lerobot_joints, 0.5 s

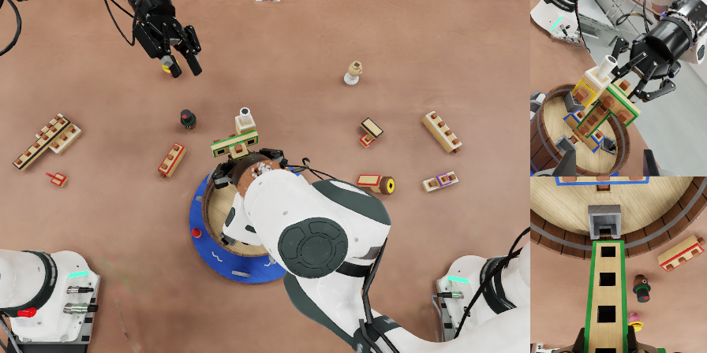R joints -20 -35 92 -133 6 162 -125, 238 57 269, 58 30 -75, -39 92 7, 32. L joints -10 28 -12 -90 -45 71 88, 396 164 335, -81 -47 -36, -58 51 64, 55. Camera 0 1 849, 32 1 -95, 1 -100 0
{"right_j1.pos": -19.6, "right_j2.pos": -34.9, "right_j3.pos": 91.5, "right_j4.pos": -132.8, "right_j5.pos": 6.4, "right_j6.pos": 161.6, "right_j7.pos": -125.4, "right_grip.pos": 36, "left_j1.pos": -9.7, "left_j2.pos": 28.1, "left_j3.pos": -12.2, "left_j4.pos": -90.2, "left_j5.pos": -45.2, "left_j6.pos": 71.0, "left_j7.pos": 88.0, "left_grip.pos": 62}

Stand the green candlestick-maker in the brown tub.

{"right_j1.pos": -26.3, "right_j2.pos": -42.2, "right_j3.pos": 99.7, "right_j4.pos": -131.0, "right_j5.pos": 6.2, "right_j6.pos": 162.9, "right_j7.pos": -121.5, "right_grip.pos": 0, "left_j1.pos": -10.4, "left_j2.pos": -6.0, "left_j3.pos": -9.9, "left_j4.pos": -122.8, "left_j5.pos": -22.5, "left_j6.pos": 99.6, "left_j7.pos": 89.3, "left_grip.pos": 63}
